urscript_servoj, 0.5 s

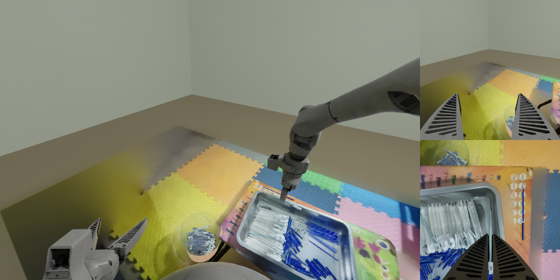R joints 62 -29 -150 -78 88 -43 26, 552 -301 84, 5 -3 -100, 79 -61 6, 6. L joints 126 -18 -6 -163 5 16 -19, 336 271 231, 93 3 -35, 3 -100 -1, 119. Base. Camera 35 25 677, 87 0 -50, 0 -100 1
servoj([1.0865, -0.5008, -2.6256, -1.3581, 1.5302, -0.7482, 0.4603]) # right
rq_move(243) # right
servoj([2.1947, -0.3216, -0.1125, -2.8535, 0.0923, 0.2865, -0.3250]) # left
rq_move(2) # left
set_base([0.000, 0.000, 0.0000])

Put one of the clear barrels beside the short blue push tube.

servoj([0.9468, -0.4200, -2.6650, -0.9965, 1.3875, -0.6160, 0.7189]) # right
rq_move(250) # right
set_base([0.000, 0.000, -0.0006])
